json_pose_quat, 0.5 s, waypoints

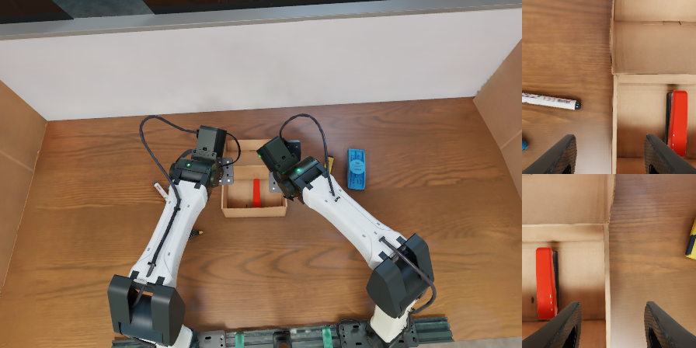R 406 -46 169, 44 -6 -89, -7 -100 3, 39. L 430 147 196, 47 -1 -88, -3 -100 0, 40. Camera 69 44 940, 42 -2 -91, -7 -100 -1
{"right": {"position": [0.406, -0.046, 0.169], "rotation": [0.024, 0.973, -0.028, 0.229], "gripper": 0.039}, "left": {"position": [0.430, 0.147, 0.196], "rotation": [0.003, 0.970, -0.016, 0.242], "gripper": 0.040}}

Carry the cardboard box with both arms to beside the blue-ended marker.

{"right": {"position": [0.406, -0.044, 0.192], "rotation": [0.008, 0.967, -0.027, 0.254], "gripper": 0.040}, "left": {"position": [0.429, 0.145, 0.196], "rotation": [0.009, 0.971, -0.020, 0.240], "gripper": 0.041}}
